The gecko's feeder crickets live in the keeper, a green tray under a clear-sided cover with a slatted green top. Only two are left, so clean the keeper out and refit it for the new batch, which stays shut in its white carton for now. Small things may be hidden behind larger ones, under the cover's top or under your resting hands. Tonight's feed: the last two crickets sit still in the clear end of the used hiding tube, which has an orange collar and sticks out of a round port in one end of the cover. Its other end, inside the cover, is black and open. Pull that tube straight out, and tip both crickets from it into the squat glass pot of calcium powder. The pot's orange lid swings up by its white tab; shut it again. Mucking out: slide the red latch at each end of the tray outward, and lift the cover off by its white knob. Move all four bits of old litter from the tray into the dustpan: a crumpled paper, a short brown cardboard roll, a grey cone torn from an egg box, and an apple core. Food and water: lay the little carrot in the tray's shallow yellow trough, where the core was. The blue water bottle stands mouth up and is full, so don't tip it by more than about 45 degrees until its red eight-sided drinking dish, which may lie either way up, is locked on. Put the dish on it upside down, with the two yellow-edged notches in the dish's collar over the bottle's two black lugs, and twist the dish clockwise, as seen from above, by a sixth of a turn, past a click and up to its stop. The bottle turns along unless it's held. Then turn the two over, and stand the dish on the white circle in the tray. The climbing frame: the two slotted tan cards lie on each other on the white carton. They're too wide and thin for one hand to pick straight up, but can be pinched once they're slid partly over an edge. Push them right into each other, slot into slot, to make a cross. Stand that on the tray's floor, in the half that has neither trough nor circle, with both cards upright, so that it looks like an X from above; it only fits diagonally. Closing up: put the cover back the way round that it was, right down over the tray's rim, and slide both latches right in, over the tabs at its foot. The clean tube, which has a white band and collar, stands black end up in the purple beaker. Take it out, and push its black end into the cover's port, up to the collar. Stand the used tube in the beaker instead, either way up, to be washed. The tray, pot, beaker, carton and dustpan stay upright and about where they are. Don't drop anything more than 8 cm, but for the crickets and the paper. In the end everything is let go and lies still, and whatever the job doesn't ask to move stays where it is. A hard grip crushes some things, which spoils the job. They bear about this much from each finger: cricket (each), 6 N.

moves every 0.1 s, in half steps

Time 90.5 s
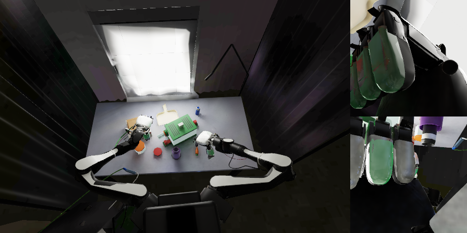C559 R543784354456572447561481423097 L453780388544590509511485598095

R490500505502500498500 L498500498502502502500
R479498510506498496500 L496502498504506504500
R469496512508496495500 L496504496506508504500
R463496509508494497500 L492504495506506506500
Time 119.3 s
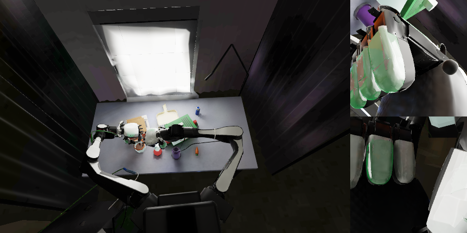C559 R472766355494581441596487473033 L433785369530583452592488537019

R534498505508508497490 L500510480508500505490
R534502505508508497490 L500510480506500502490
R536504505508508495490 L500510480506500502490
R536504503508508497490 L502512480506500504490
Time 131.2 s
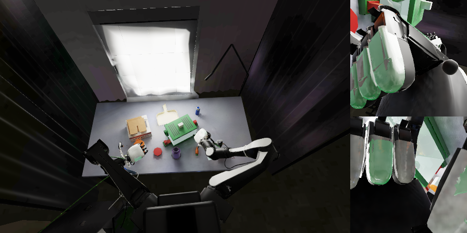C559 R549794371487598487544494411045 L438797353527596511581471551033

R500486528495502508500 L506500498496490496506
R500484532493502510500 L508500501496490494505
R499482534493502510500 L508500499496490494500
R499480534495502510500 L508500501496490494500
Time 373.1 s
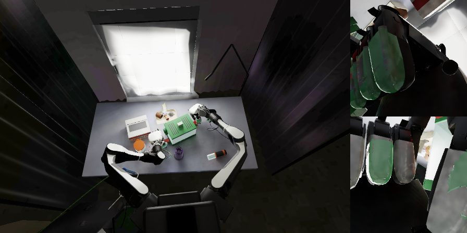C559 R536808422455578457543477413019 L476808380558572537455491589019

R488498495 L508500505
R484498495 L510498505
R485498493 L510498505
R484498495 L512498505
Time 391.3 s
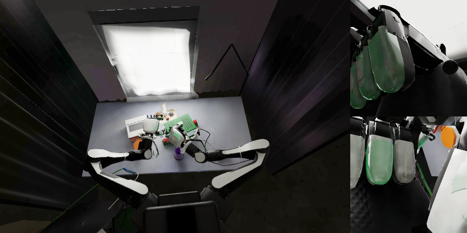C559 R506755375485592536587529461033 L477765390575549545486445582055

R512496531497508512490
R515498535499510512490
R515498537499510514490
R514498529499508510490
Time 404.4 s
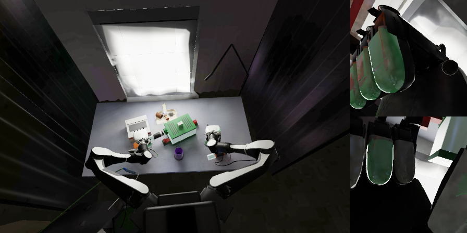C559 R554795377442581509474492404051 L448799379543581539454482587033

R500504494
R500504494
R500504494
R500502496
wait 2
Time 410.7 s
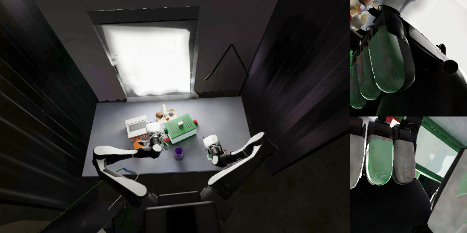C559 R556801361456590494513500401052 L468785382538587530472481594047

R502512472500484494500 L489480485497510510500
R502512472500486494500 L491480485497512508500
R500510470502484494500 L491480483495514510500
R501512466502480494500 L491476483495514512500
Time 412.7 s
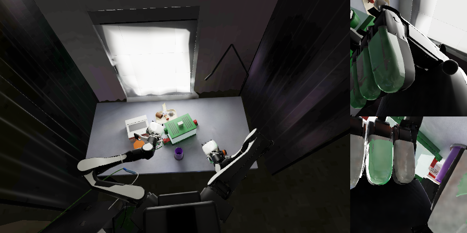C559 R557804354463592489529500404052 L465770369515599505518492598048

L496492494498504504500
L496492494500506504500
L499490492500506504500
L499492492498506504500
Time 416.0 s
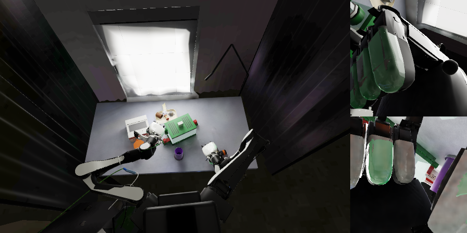C559 R557812354463592489529500404052 L465766366508600500529497596048

R502510500
R500512500
R500512500
R500512500
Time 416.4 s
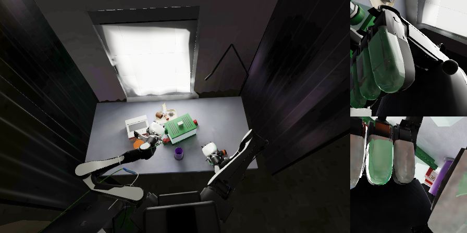C559 R557814354463592489529500404052 L465766366508600500529497596048

R502508500
R502504502502500500460
R500502502502500500460
R500500502500500500460
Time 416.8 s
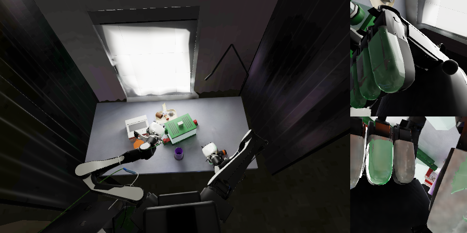C559 R557815354463592489529501404033 L465766366508600500529497596048

R500500500500498500470
R500500502500500500470
R500502500500500500470
hold
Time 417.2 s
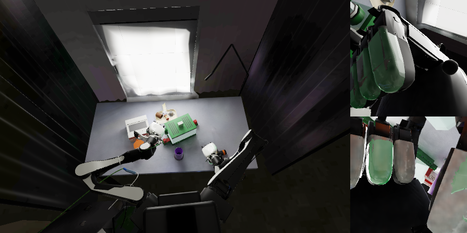C559 R557815354462592489529501404033 L465766366508600500529497596048

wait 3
R496490502500500502490
R490478501500500506490
R486470501497500508490
R486466503499500508490
R488464505501500508490
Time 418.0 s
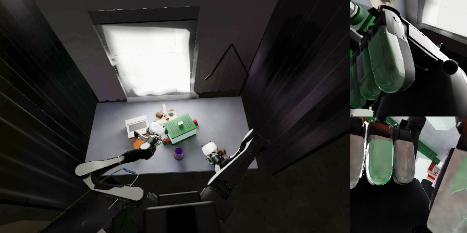C559 R555811354458590488528500404033 L465766366508600500529497596048

R490466505502500506490
R486470505501500508490
R479472506499502512490
R478472504499502512490
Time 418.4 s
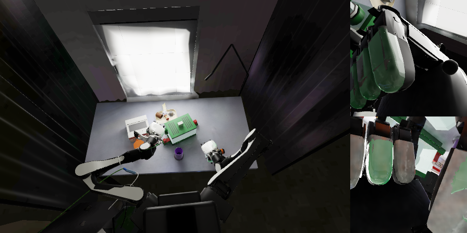C559 R552806354452587488527501404033 L465766366508600500529497596048

R477472506499500512490
R478472504499500514490
R484476505501500510490
R484478505501500508490
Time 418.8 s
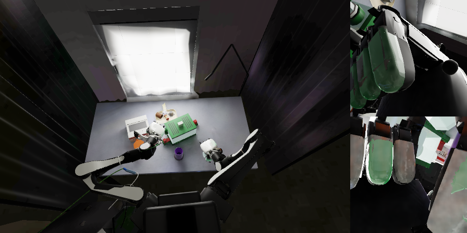C559 R549803355445582487526502404033 L465766366508600500529497596048

R480478504499502510490
R476474504499502512490
R476474504499502514490
R476474504499500514490
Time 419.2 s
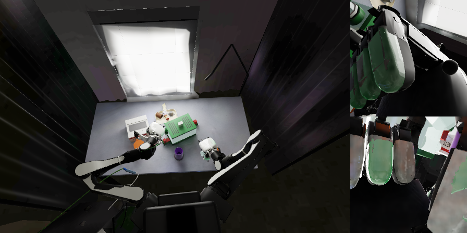C559 R545799355439578487525503403033 L465766366508600500529497596048

R478476504501500512490
R478474504501500510490
R476474502499502512490
R476474502499502512490
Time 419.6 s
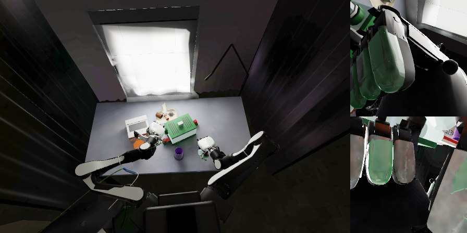C559 R540795356432572486524504403033 L465766366508600500529497596048

R476474504499502512490
R476474504499502512490
R476474502499502512490
R480478502499500510490
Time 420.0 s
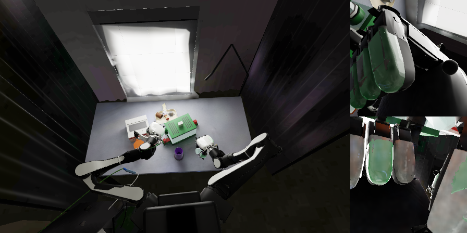C559 R536791356427566486522504403033 L465766366508600500529497596048

R480478500499500510490
R480476502499502510490
R476474500501502512490
R476472502501502512490
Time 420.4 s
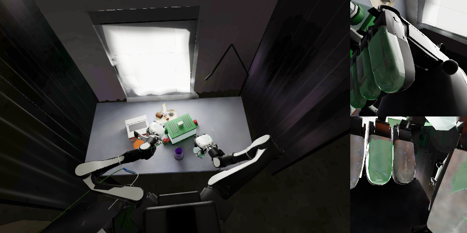C559 R532787357422561487521505402033 L465766366508600500529497596048

R476474500499500512490
R476472502499500512490
R478474502499502510490
R478474500499502512490
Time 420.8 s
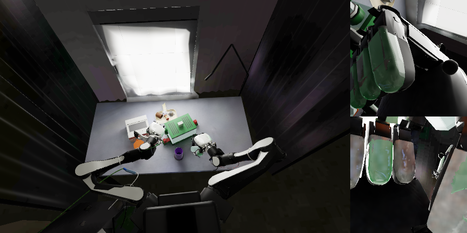C559 R528784357418556487519505402033 L465766366508600500529497596048

R476474498499500514490
R476474500501500512490
R476474500501502512490
R476472500499502514490
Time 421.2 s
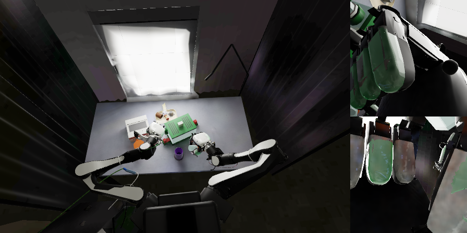C559 R524779357413548487518505402033 L465766366508600500529497596048

R476472498499500514490
R482478501499500510490
R482480499499500510490
R480476498499502514490
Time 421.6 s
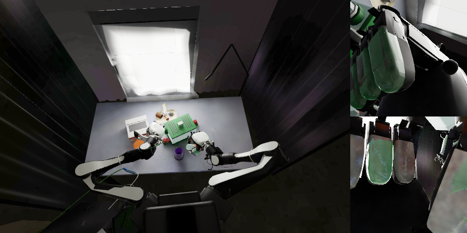C559 R521776357410542487517506402033 L465766366508600500529497596048

R478474498499502516490
R476474498499500514490
R476474498501500514490
R484480499501500510490
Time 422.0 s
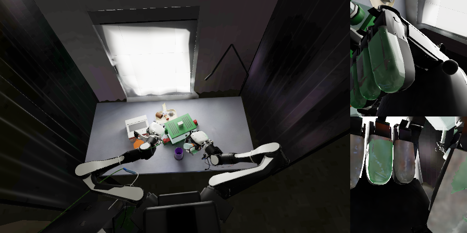C559 R516771357406532487515506401033 L465766366508600500529497596048

R484482499499502514490
R480478500498504520490
R480476502498504522490
R484484501499502516490
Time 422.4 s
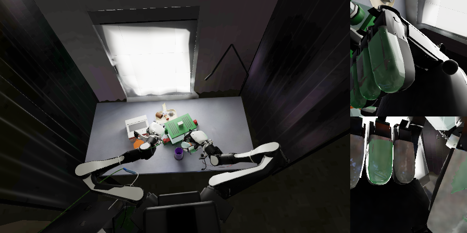C559 R513767357402519489512506401033 L465766366508600500529497596048

R484484499499500518490
R480480498498502524490
R484482499498502522490
R482484499496504526490
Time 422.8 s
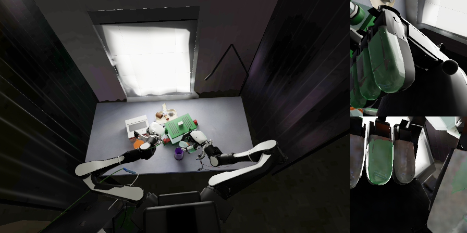C559 R510763357400504491509505401033 L465766366508600500529497596048

R480482498495504534490
R480486498495504538490
R480490496495504536490
R482494497495504536490
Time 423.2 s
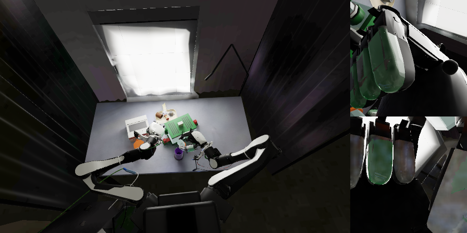C559 R507760358402482494505503400033 L465766366508600500529497596048

R482494495495502538490
R486500495495502534490
R488504495494502530490
R490508495497502518490
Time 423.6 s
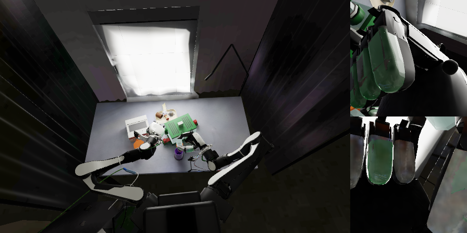C559 R505759358409458498502500400033 L465766366508600500529497596048

R492510493499500508490
R496508496
R498506498500500504490
R498504498
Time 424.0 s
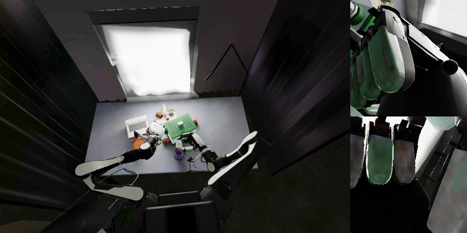C559 R504761357410456498502500400033 L465766366508600500529497596048

hold
R498496498
R500496498
R500496498
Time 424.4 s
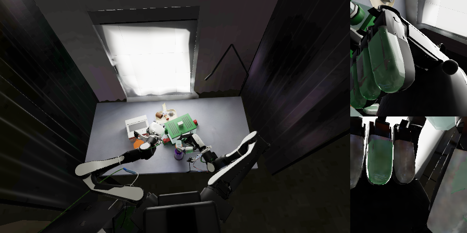C559 R504762357410456498502500400033 L465766366508600500529497596048

R498496498
hold
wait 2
R500510502502500502490
R502520502504500506490
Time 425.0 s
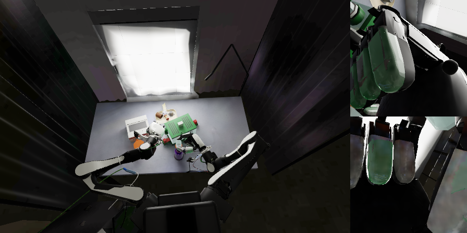C559 R504762357411454498502501400033 L465766366508600500529497596048

R500532502
R500538500
R496528498
R496526498
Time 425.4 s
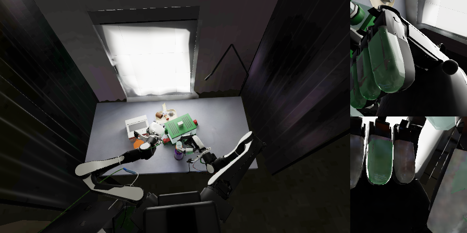C559 R504767358411454498502502400033 L465766366508600500529497596048

R498526498
R498524498
R498524498
R498522500
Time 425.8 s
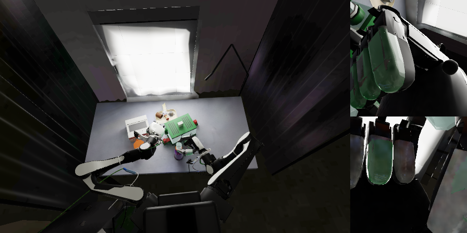C559 R504771357412453498502502400033 L465766366508600500529497596048

R500522500
R500520500
R498518498
R498514498
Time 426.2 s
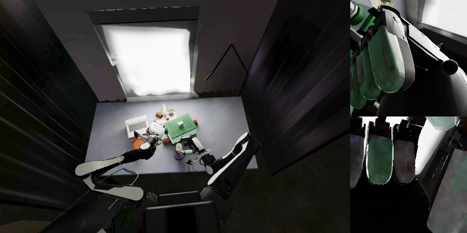C559 R504775358412453498502502400033 L465766366508600500529497596048

R498514498
R500512500
R500512500
R498512498
